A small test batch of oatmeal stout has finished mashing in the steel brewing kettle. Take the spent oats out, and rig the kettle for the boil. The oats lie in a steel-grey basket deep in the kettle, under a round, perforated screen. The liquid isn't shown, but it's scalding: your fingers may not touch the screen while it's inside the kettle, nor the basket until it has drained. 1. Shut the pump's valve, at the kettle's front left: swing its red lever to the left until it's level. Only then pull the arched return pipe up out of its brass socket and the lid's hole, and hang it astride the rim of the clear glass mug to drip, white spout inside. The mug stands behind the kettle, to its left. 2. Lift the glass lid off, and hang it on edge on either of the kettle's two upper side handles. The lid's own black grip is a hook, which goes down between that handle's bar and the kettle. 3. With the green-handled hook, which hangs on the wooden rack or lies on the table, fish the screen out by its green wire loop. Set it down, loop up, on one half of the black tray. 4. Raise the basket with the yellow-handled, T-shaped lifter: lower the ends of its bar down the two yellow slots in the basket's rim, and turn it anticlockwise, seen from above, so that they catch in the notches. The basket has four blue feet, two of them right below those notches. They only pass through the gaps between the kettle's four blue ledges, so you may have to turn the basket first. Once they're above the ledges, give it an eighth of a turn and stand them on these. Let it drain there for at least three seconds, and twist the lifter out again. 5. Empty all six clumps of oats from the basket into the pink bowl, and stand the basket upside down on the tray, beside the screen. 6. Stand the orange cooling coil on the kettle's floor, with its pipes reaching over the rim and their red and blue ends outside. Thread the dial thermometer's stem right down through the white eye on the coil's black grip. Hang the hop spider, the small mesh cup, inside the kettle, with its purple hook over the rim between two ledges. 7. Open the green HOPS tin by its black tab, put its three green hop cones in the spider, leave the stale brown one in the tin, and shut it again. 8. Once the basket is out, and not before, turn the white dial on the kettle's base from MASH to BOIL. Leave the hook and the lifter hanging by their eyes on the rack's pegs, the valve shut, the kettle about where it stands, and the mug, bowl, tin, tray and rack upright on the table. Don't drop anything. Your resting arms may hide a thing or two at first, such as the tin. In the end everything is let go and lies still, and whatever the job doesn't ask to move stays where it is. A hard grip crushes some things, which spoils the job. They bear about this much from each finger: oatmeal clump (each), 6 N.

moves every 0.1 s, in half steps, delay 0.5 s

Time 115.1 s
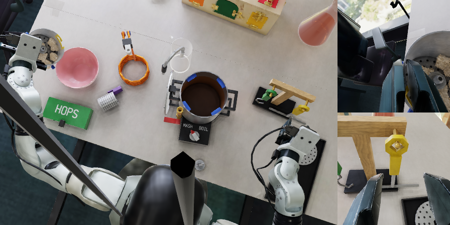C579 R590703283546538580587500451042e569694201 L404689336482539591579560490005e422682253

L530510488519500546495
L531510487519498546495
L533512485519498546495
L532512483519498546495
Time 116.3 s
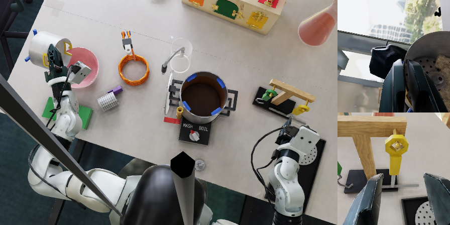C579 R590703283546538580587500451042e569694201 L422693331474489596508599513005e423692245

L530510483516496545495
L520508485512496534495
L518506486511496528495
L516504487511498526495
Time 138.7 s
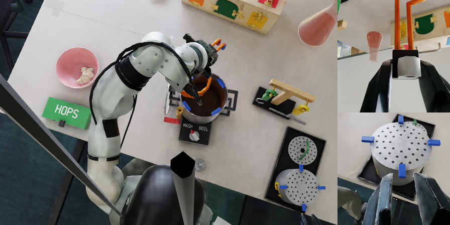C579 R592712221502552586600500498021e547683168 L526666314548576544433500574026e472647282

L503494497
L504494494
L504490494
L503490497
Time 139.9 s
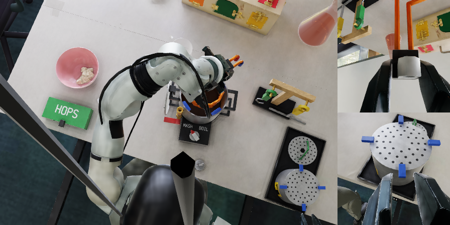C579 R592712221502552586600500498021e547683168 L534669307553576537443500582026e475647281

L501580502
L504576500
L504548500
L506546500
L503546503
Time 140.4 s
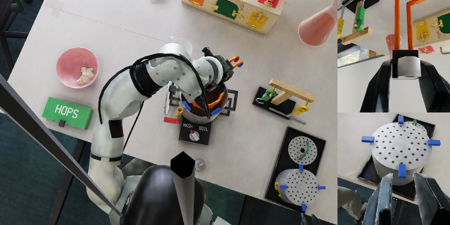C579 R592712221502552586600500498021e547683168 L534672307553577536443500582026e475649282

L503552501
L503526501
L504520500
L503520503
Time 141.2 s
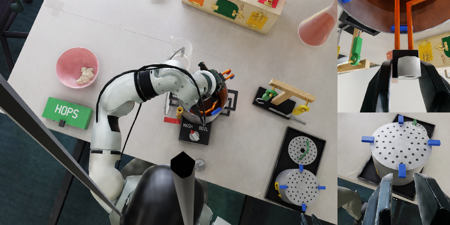C579 R592712221502552586600500498021e547683168 L534693307552578535444500583026e470664286

L503514501
L502516499
L502516499
L504512498
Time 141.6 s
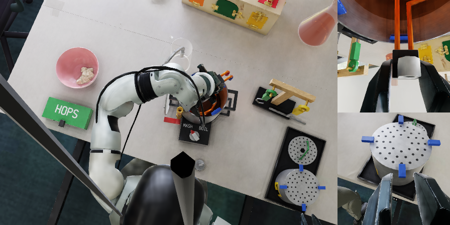C579 R592712221502552586600500498021e547683168 L534697307552578535444500583026e469667286

L504506498
L504502498
L504502498501500497517
L504502498502500499517
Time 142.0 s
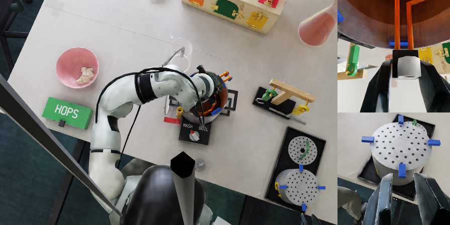C579 R592712221502552586600500498021e547683168 L534699307552577536444500583026e469668286

L504500498500502500514
hold
hold
hold
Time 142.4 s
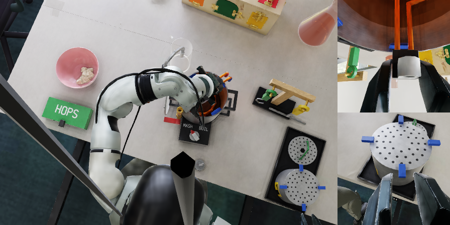C579 R592712221502552586600500498021e547683168 L534700307553577536443500582026e469669286

hold
hold
hold
hold
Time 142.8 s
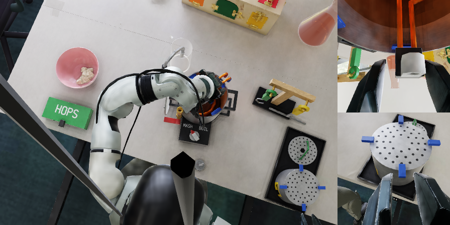C579 R592712221502552586600500498021e547683168 L534700307553577535444500583041e469669286

hold
R482494509503492501509 L491488493
R466488518507484501509 L480476489
R429482538512464504505 L475468482
R401482554518450506500 L476468478
R371492564520438511500 L484480483
R356500565522434512500 L493492488
R347506565523430514500 L500500494
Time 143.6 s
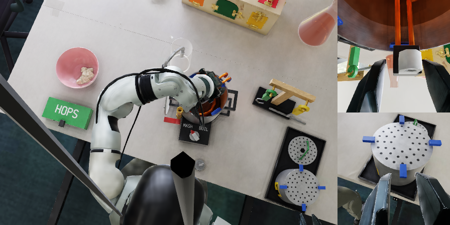C579 R591712222500551586600500500027e547683168 L533699307553577536444500583041e469669286

R344512562521430515500
R346518561519428516500e529528529
R348522562519428516500e540538544
R366520557517434515500
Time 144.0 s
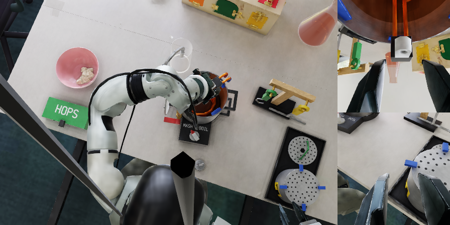C579 R574709230474543587596503528029e546684168 L530694305553577536444500583041e465667286

R380520549514442514500
R411516530507458508500
R434514518503470507500
R464510506500484504500
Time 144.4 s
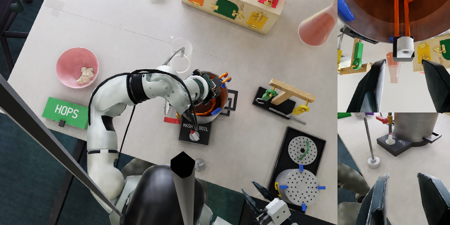C579 R548711241438528573577504564029e548690172 L530694305553577536444500583041e465667286

R480504504499492503500e513498510
R489502500e510494503
R492498501
R492496501
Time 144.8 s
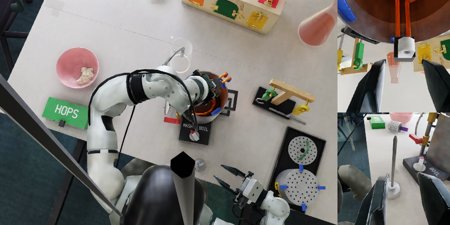C579 R530713249417518553554501584029e554697181 L530694304553577535444500583041e465666286

R492496501
R494496500
R496496502
R498498501
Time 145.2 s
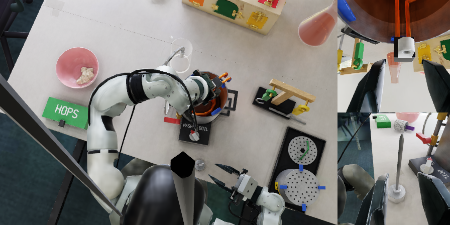C579 R528714249415518549551502586029e555698182 L530694304553577536444500583041e465666286

hold
hold
hold
R486502508
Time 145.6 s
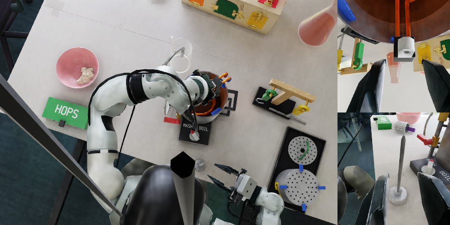C579 R527714249415517549550503586029e555698182 L530694304553577536444500583041e465666286

R474504515
R469508519500498500500
R475508512
R480508510
R483508507
R484506509
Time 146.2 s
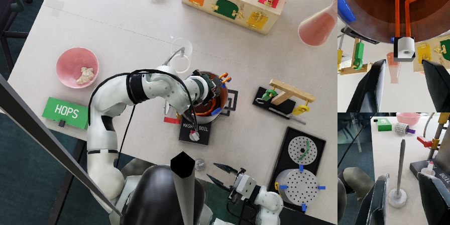C579 R525713251414516549550502587029e555698183 L530694304553577535444500583041e465667286

R483506507
R483506507
R483506507
R489506505
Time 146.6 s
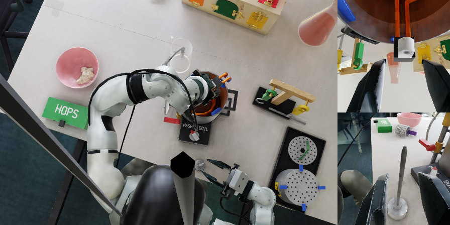C579 R522714253414516548549502587029e554700185 L530694304553577535444500583041e465667286

R494504502
R498502501499500498471
R498502501499500498471
R498502501499500498483
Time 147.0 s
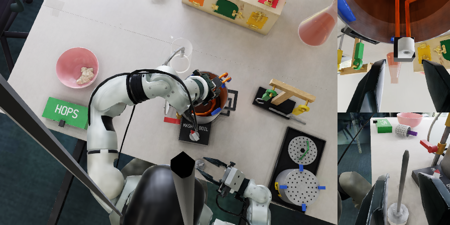C579 R519715254414516548549502587029e554701185 L530694304553577535444500583041e465667286

hold
hold
hold
hold
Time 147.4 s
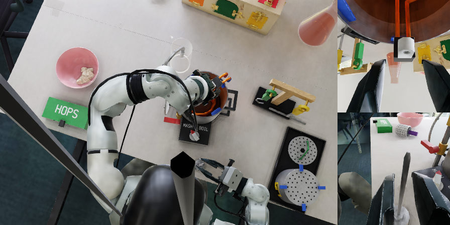C579 R518715254414516548549502587011e553702186 L530694304553577535444500583041e465667286

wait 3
R500484500 L491488493497502497505
R500466500 L482478488491504495505
R500444500501500502496 L467466466481512490500
R501430502500500506496 L458458444473522487500
R505436517494502522496 L451458418463532483500
R509446533487502536496 L450468399456540481500
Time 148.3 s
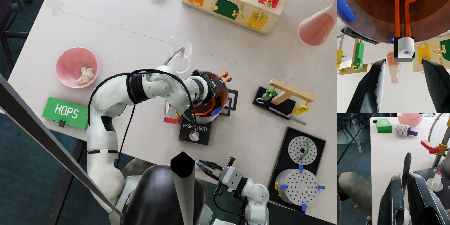C579 R518715255414517548549502587005e554701186 L530694304553577535444500583042e464666286

R515448552478504552496 L455480400456540483500
R520450559472504559496 L460484408463536483500
R521448563468504565496 L473488433473528487500
R521448563468504565496 L481490454482518492500
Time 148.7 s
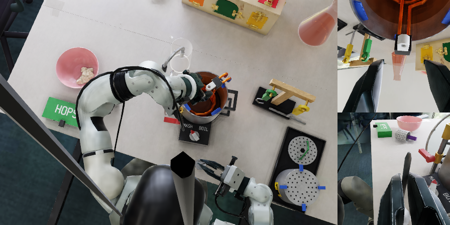C579 R518707255414517548549504587005e556700187 L523688300559577524449513585045e457664285

R525448566466502564496 L492492475491510495500
R525446567467500563496 L495498487495504498500
R528446568467498563496 L500502494
R531446570467498563496
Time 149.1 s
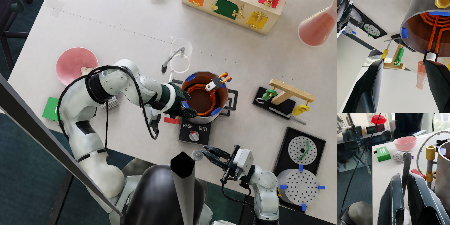C579 R520698264413498549547526584005e559702195 L514685285568573493469537587045e448665283

R532450567470498558496
R530452563473498556496
R526462548481500542496
R523468534487500531496
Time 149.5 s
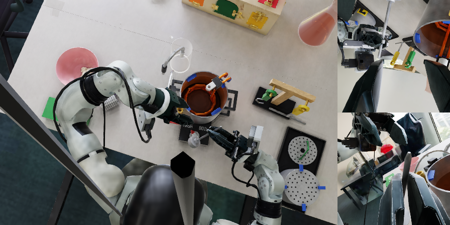C579 R524689276418477552533556576005e560705207 L513684281570570486475542587045e446666282

R516478517496500517496
R512480508502500510496
R508484503504502505496
R507482501504500505496
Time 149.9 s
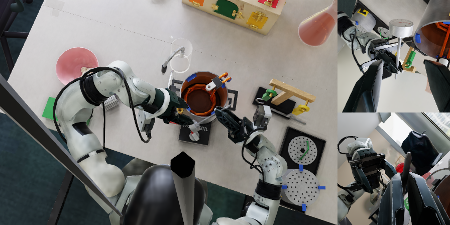C579 R528682288427463557511576564005e559705217 L513684281570570485476543587045e445666282

R507482501504500505496
R506482500506500504496
R506486500
R504490500
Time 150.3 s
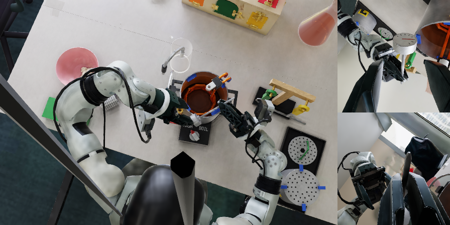C579 R529680291430460559504581559005e559705220 L513684280570570485476543587045e446666282

R503494501
hold
hold
hold
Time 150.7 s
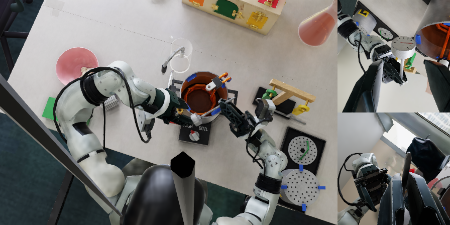C579 R530679291431459559503580560005e559705221 L513684280570570485476543587045e446666282

hold
L507508497501500502500
L516516496503498503500
L520520496
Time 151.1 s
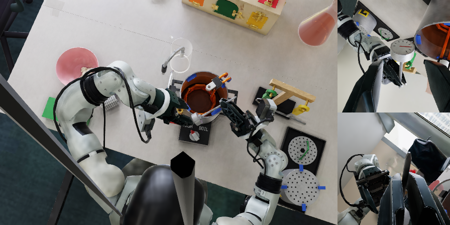C579 R530678291431457558502579561005e559705221 L513684280570570485476543587045e446666282

L515518500505496502500
L512516504
L512514504
L512514504
L512512504
L512512504
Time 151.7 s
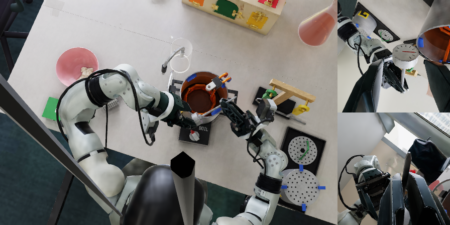C579 R530678291431457558502579561005e559705221 L515687279569571485475543587045e447667282

L508508503
L502504506
L500500506
L500500506502498499460
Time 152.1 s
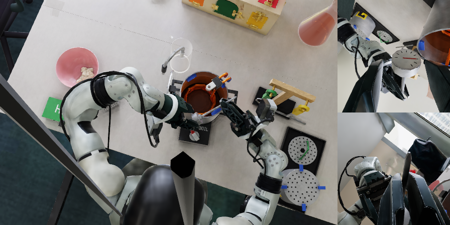C579 R530678291431457558502579561005e559705221 L517689279569571485475542587045e448669283

L500500506502498499460
L501498502502500499468
L501498502502500499468
L501498502502500499468
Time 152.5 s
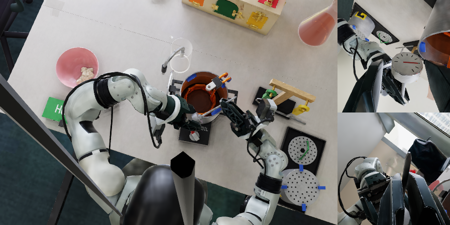C579 R530678291431457558502579561005e559705221 L518690278569571486475542587045e449670283

hold
hold
hold
hold
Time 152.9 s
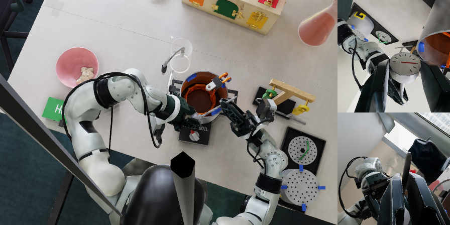C579 R530678291431457558502579561005e559705221 L518691279569571486474542587032e449670283

R500500500498500501514
R500500500498500501514
R499500498500500500511
R498498496
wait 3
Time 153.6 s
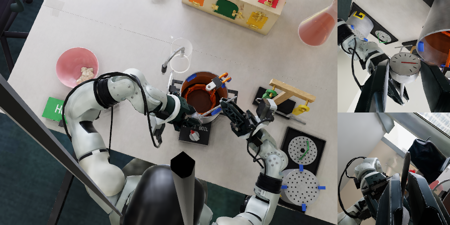C579 R530678291431458559503579561011e559705221 L518690279569571487474541588032e449670283

R516508487
R530518477
R544528465501502497500
R551532462500504496500
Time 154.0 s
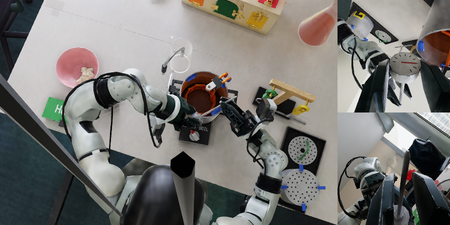C579 R530678291431458559503579561018e559705221 L518690279569571487474541588032e449670283

R545522467508512477500
R532512474516518461500
R524502479526524446500 L504496500488492498490
R522500480527526439500 L511492500477484496490
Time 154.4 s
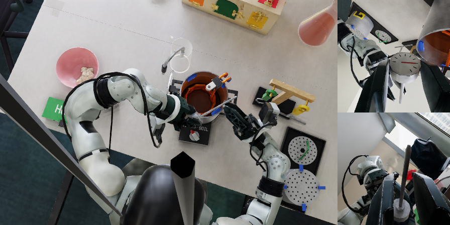C579 R534680287431457558502579561018e561704217 L518690279569571487475541588032e449670283

R524498479528526437500 L519486503460472493490
R524496479530526436500 L525480507449464491490
R527494480530526436500 L525476509442460491490
R528494480530526436500 L524474512439458493490
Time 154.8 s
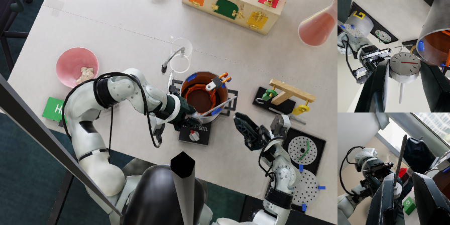C579 R540683282429463561517574565018e563702211 L519690279569571487474541587032e449670283

R529492482529526434500 L523472514437458493490
R529492482529526434500 L522470517437460493490
R526492485524522443500 L522468521437462493490
R523494488520518453500 L520468522438462495490
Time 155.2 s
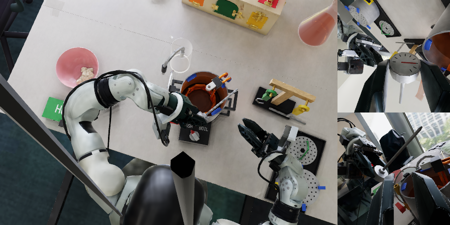C579 R543684279428479566549552570018e565700204 L522687279574565483464560571032e449670283

R517496495512510471500 L517466525436462496490
R513498499505506487500 L515464526436464496490
R509502501500504496500 L513460527436466496490
R509502501 L511460528436466496490
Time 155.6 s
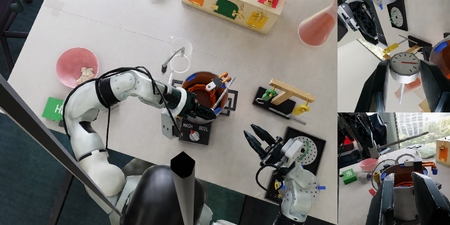C579 R547683275432493573571518567018e566697198 L526682281581555480454581536032e448670283

R509502501 L510460529436466496490e508504503
R507502501 L506460530436468496490e508506503
R507504501 L503460533435468494490
R504504500 L499462535436468496490
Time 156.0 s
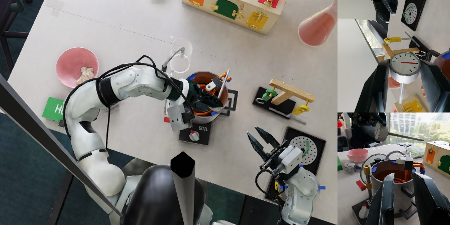C579 R549683274435498576576503565018e565696196 L530676285587546480452588493032e449670283

R504502500 L498464533434470497490
L498466531434470497490
L494474533434472497490
L493478531435472499490
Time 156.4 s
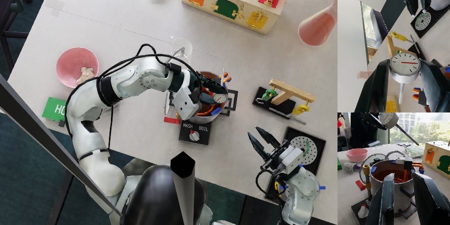C579 R549683274435498576576502565018e565696196 L531670290591537482459574447032e450670284

L491484530436474498490
L490488528436474498490
L490494523445478499490
L490498519454482499490
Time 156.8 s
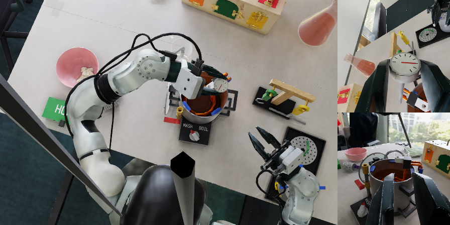C579 R549683274436499577577502564018e565696195 L531666295594531485470551419032e451669284

L494498511474490500490
L496496506488496498490
L499496503
L501494502
